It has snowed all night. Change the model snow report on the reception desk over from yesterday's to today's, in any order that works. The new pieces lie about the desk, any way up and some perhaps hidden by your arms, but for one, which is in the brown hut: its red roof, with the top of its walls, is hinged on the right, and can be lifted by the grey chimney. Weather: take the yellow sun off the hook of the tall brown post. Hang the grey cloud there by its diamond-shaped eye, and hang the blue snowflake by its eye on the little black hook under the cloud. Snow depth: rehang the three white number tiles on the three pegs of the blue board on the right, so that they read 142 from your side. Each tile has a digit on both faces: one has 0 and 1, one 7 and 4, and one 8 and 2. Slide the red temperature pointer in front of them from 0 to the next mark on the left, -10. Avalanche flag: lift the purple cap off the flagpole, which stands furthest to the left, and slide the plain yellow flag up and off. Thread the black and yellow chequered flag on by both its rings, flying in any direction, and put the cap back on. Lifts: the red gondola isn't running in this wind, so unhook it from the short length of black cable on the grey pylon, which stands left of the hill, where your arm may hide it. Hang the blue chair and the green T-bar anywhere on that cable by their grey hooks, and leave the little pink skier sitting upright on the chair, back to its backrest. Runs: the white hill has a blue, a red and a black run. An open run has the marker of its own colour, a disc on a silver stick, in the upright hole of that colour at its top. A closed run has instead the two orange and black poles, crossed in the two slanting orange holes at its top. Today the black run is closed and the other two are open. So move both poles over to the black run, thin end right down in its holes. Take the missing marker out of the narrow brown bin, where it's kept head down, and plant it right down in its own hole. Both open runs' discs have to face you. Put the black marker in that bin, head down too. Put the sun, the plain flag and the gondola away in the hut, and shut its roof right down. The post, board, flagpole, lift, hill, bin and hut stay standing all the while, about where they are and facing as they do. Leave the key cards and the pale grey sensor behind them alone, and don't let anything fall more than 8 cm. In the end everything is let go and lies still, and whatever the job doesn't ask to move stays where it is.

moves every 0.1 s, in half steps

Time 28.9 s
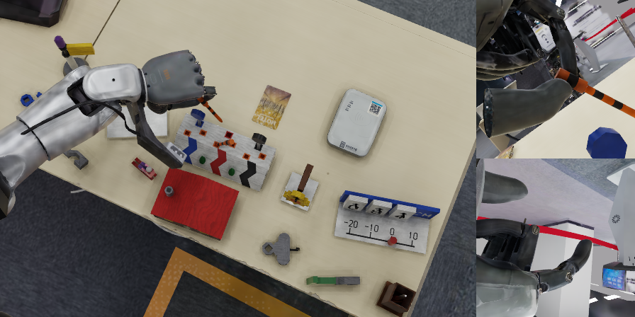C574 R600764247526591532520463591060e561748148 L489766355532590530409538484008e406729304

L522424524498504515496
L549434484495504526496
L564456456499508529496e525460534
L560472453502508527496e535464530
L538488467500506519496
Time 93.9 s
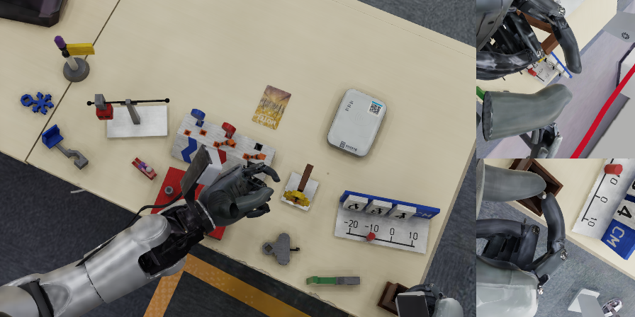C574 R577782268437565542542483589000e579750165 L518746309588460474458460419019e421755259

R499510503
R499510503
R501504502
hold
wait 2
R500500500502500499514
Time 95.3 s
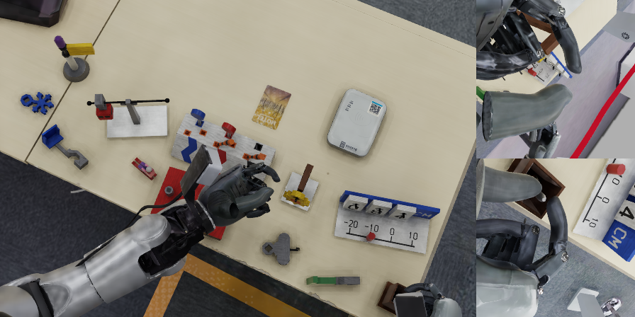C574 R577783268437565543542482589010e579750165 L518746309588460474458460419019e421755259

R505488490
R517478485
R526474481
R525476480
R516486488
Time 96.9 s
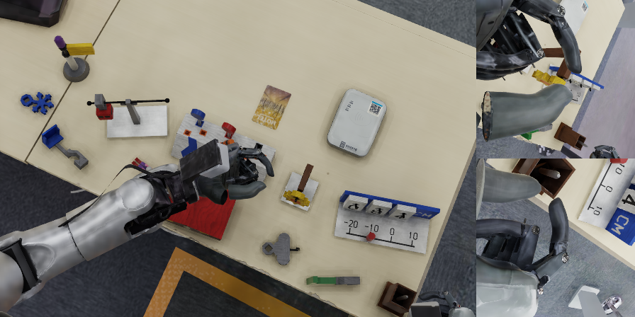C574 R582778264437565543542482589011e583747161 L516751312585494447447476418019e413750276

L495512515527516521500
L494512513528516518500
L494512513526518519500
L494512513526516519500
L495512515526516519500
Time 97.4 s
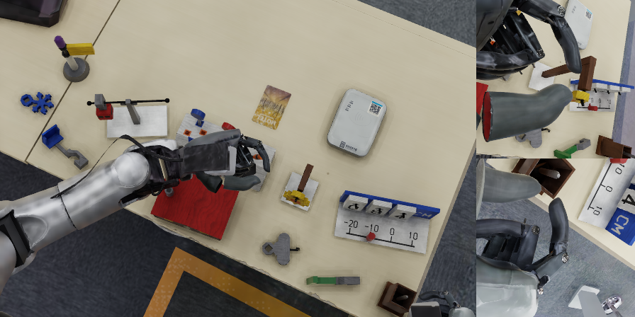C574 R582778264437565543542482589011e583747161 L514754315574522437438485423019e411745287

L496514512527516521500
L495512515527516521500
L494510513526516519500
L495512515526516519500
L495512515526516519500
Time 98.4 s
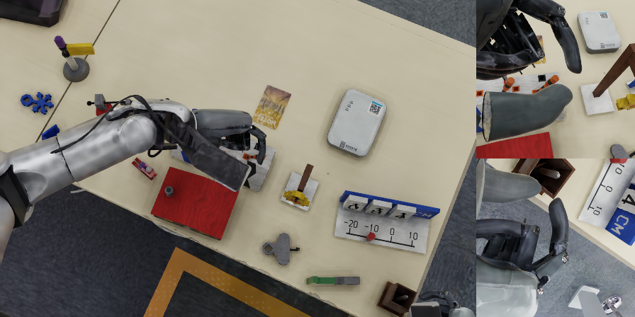C574 R582778264437565543542482589011e583747161 L511761321538573443420493440019e413733302

L494510513526516519500
L498508513526516519500
L497510514526516519500
L495512515526516519500
L496510512526516519500
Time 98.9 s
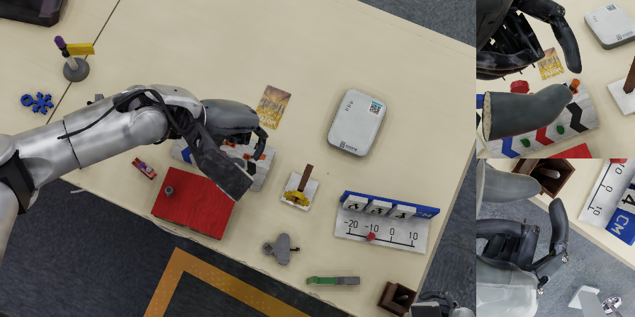C574 R582778264437565543542482589011e583747161 L509764324516589457414492450019e416727307

L496510512526518519500
L496510512526518519500
L496510512526516519500
L497510511525516518500
L497508511525518518500
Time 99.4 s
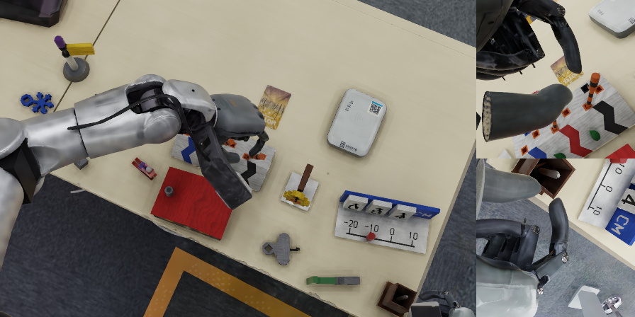C574 R582778264437565543542482589011e583747161 L507767327494597478409486462019e420722311

L497510511526518519500
L497510511528516518500
L497510511528516518500
L497510511526518519500
L499508510526518519500e523498500
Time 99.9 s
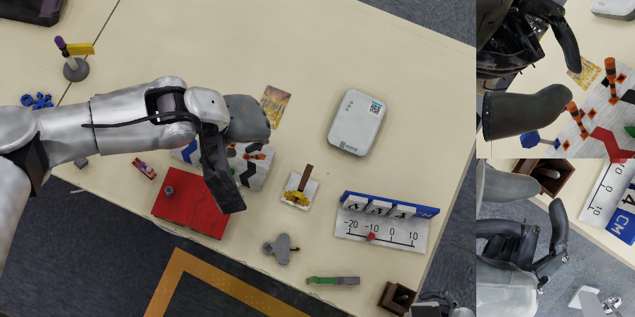C574 R582778264437565543542482589011e583747161 L505770330476597505407478472019e424718314

L497510511526518519500e521504496
L497510507522516517500
L497512507525516518500
L497510511528518518500
L498508508523516519500
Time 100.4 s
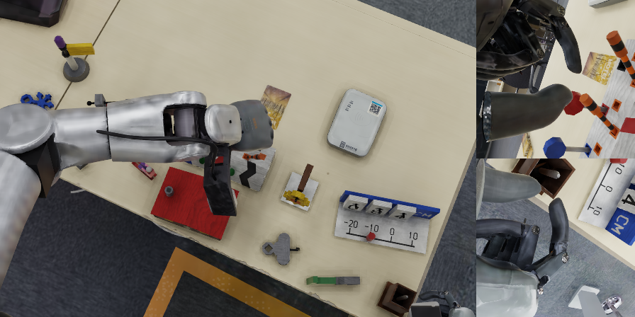C574 R582778264437565543542482589011e583747161 L504773333463588531408468479019e429717314

L498506508521514515500e518514491
L500506507516512511500e512522488
L499510498514510510500
L498508504517512513500
L499506506517512513500
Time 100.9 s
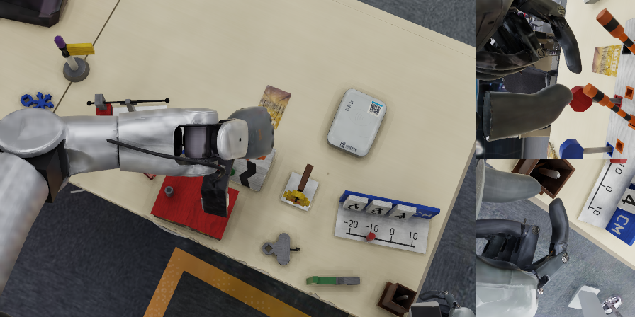C574 R582778264437565543542482589011e583747161 L503775335457576548410460484019e432718313

L502502503509506506500e507510493
Le503514493
L502502496
hold
hold
L498510504
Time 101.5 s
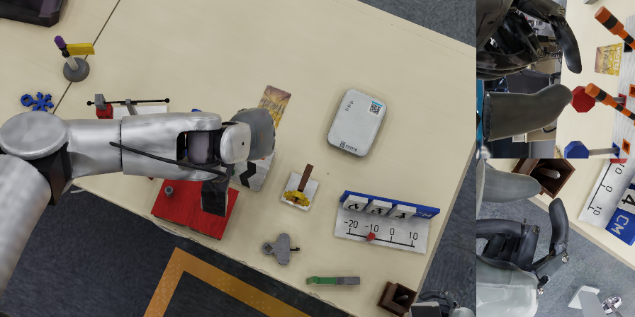C574 R582778264437565543542482589011e583747161 L503775335457574551410459484019e433719312

L494520506
L491526508
L491526508e493526485
L489526509e494530483
L492528502
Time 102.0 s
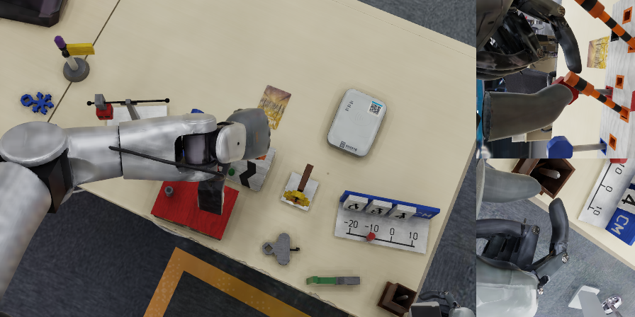C574 R582778264437565543542482589011e583747161 L501781337456574551410458484019e432723310

L498518504500500500492
L502508503502500499492
L503504501502500499493
hold
L503502501500500500489
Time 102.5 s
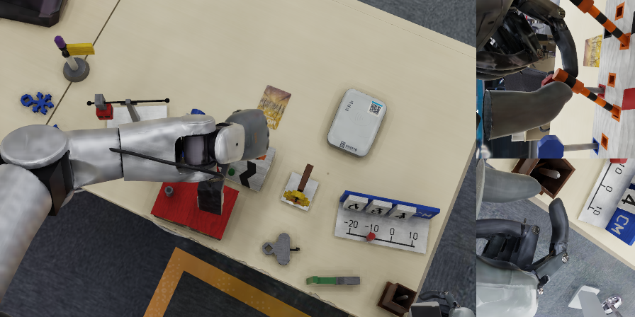C574 R582778264437565543542482589011e583747161 L501783337457574551410459484010e432724309

L501500502500502500490
hold
Le501508494
Le501508494
L506490499
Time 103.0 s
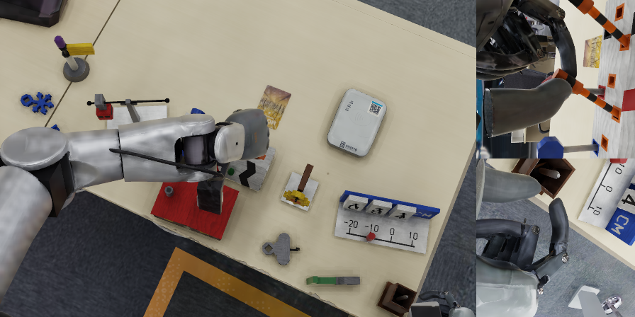C574 R582778264437565543542482589011e583747161 L501783337457574551410459484008e432725309

L511480495
L516472495
L520468497
L517472497
L517472497
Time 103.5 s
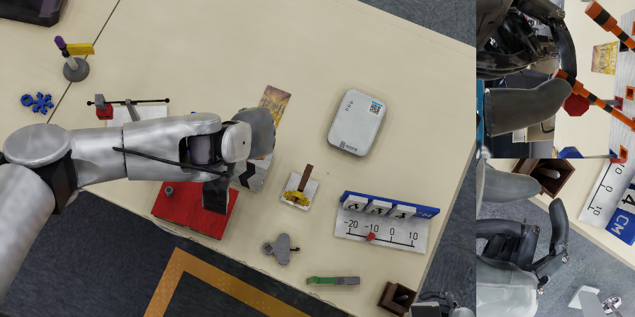C574 R582778264437565543542482589011e583747161 L504777336456574551410458484008e434724309

L512482497
L506492499
hold
hold
L511492503495500484496
L519486507489498471496
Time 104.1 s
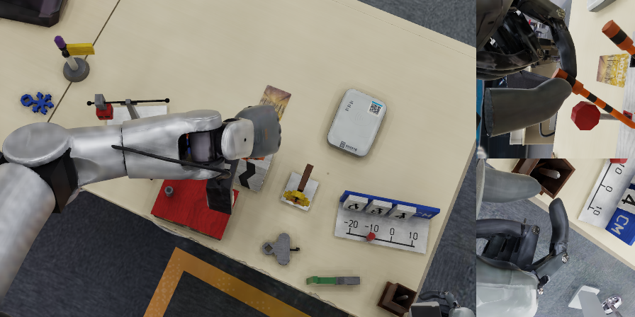C574 R582778264437565543542482589011e583747161 L506774336463579549407465485008e433723309

L517486513487498468496
L518488510487498468496
L516488511487498468496
L516488511486498466496
L516488514486498466496
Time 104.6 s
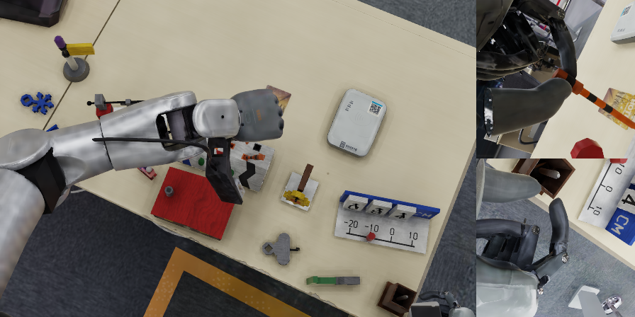C574 R582778264437565543542482589011e583747161 L512770339490592539401494487008e428727308

L516490511487498468496
L516490511487498468496
L516490511487498468496
L514492510487498468496
L514492508486500469496
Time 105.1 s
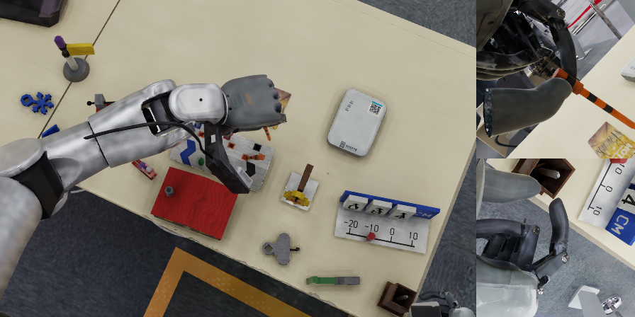C574 R582778264437565543542482589011e583747161 L517767341518594528404523486008e425730305

L501504502484500467496
L489514497486498466496
L473528491491498482496
L466528490
L472522489
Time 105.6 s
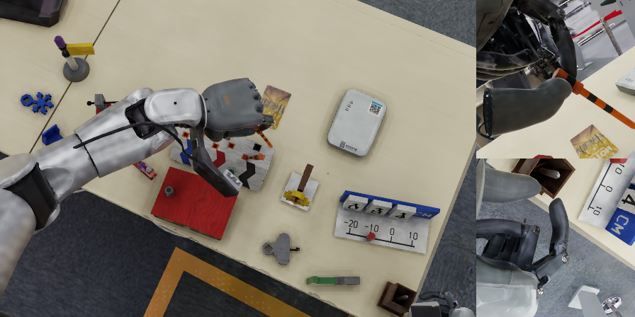C574 R582778264437565543542482589012e583747161 L513770340534591521409538483008e422735301

L479516492
L482514494499500498496
L485510495
L488510496
L489508497
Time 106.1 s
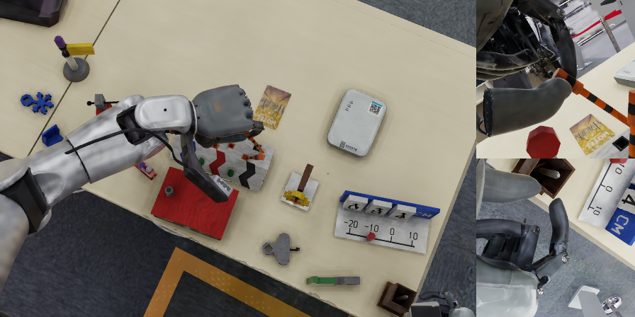C574 R582778264437565543542482589012e583747161 L509773338535591521409539483008e418736300

L489508497
L488508496
L492506495501500497496
L496502498e493492507
Le496490509
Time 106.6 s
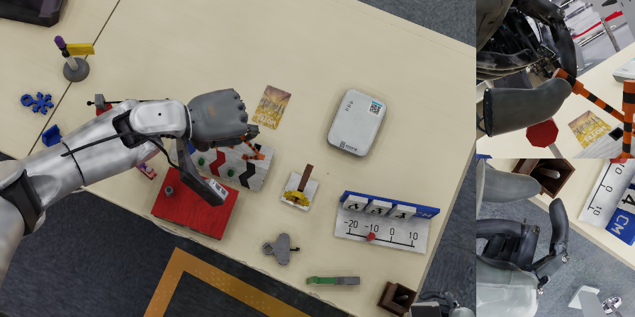C574 R582778264437565543542482589012e583747161 L508774337537591520410540483008e416736299

L498502504
hold
hold
hold
hold
L502506499
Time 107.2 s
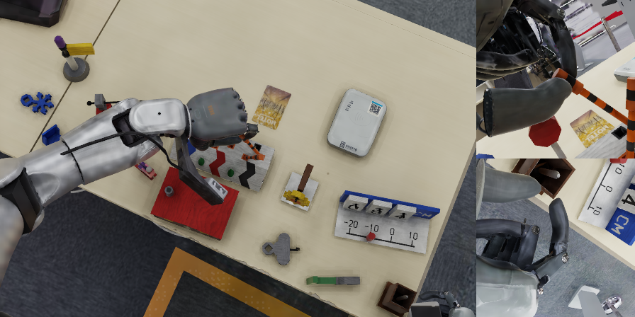C574 R582778264437565543542482589012e583747161 L507775338536591521410540483008e416736300

L505510497
L507514496
L507516496
L507516496
L507516496
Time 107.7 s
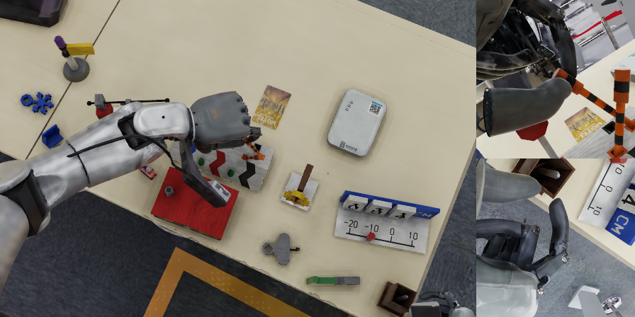C574 R582778264437565543542482589012e583747161 L509778337537591521410540483008e419736299

L507516496
L507514496
L505510497
L503510498
L505512497
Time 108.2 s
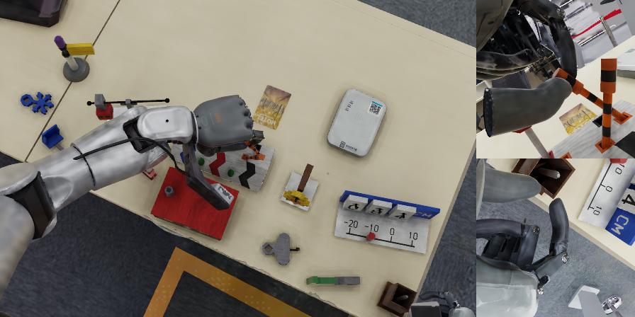C574 R582778264437565543542482589012e583747161 L510781336536591521410540483008e421737299

L505510497
L503504498
Le500494507
Le498494508
hold
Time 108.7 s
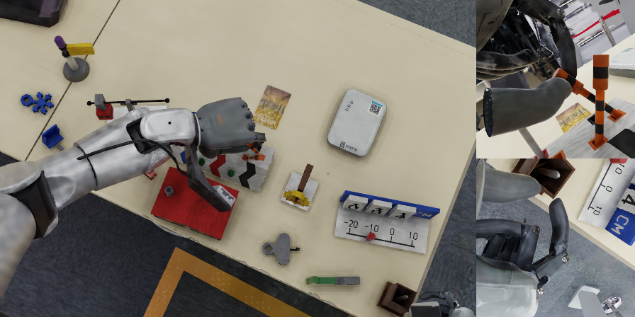C574 R582778264437565543542482589012e583747161 L511782336536591520410540483008e422737299

hold
hold
L498500501500498500514
L498500501500498500508
hold
hold
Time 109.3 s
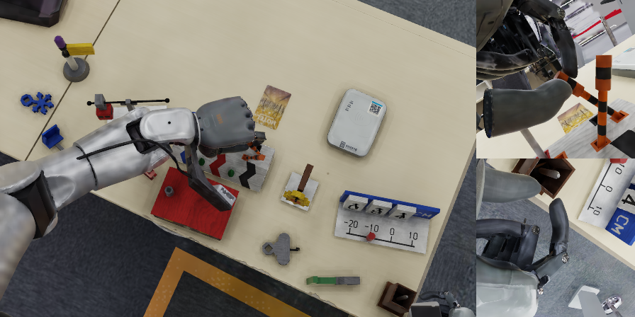C574 R582778264437565543542482589012e583747161 L511782336536591521410540483010e421737299

hold
hold
L497500499500500500508
L497500499500500500508
L491486496500500500505
L487470494
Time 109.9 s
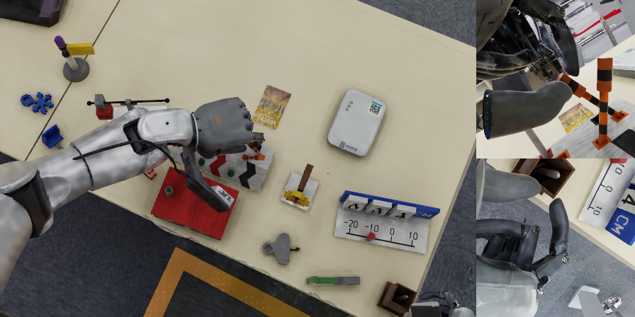C574 R582778264437565543542482589012e583747161 L509780335536591521410540483013e419736299

L484464493
L486464492
L492480495
L497492499
hold
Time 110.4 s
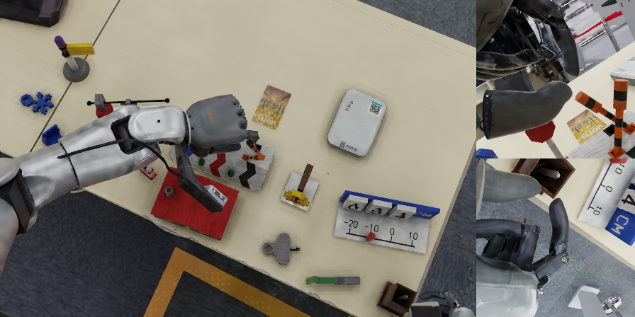C574 R582778264437565543542482589012e583747161 L507774334536591521410540483013e413735300

hold
hold
hold
L474494488496502505513
L448488473494502509513
L438486472494502509508
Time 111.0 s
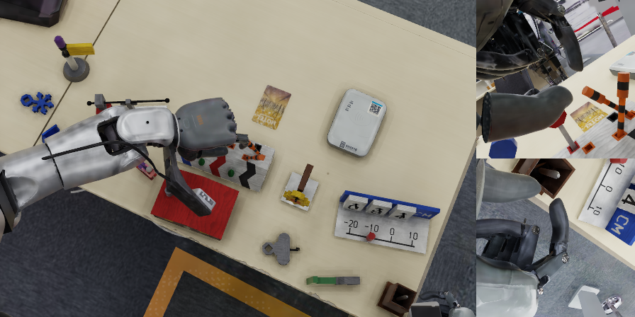C574 R582778264437565543542482589012e583747161 L501773331533593518408536482023e406734300

L438492468492504510500
L436498469492504510500
L439502470492502510500
L439512470492502510500
L440522471492504510500
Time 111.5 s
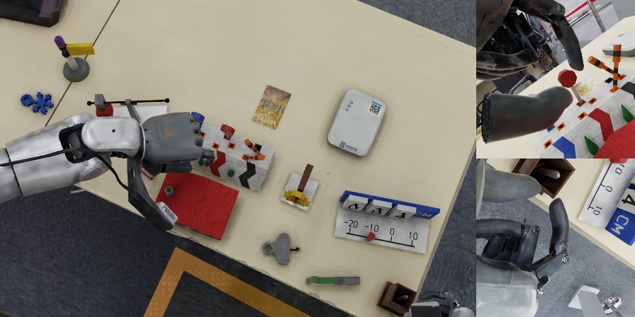C574 R582778264437565543542482589012e583747161 L485773323525596510405527482024e392729297

L445524473494504509500
L467516481497502507500
L473516484496502505500
L474516485496502505500
L474518485496500505500
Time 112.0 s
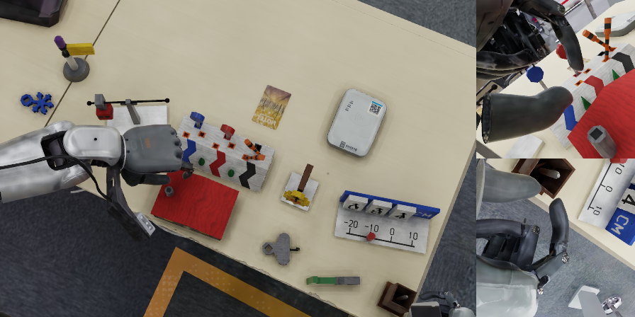C574 R582778264437565543542482589012e583747161 L476778319520598506404521483024e386727295

L480514487
L484512489498502504500
L488510491
L489508493
L489508493498502501500
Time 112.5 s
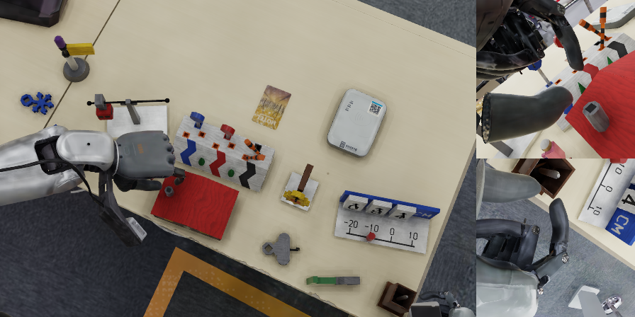C574 R582778264437565543542482589012e583747161 L472780317518598504403519483024e384726294

L489508493
L489508493499500503500
L491508494
L498504497
hold
